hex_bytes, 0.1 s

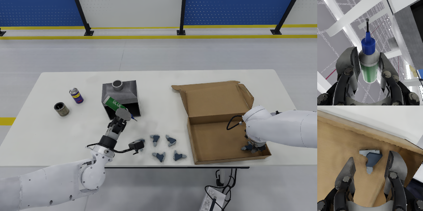R 404 731 311, 32 94 14, 40 0 -92, 55. L -147 563 373, 36 -15 92, -48 82 32, 34. Camera 774, -2 81 58, 100 2 0

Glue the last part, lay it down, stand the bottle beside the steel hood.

7EF7F9822800800800881800800800800800800FFF
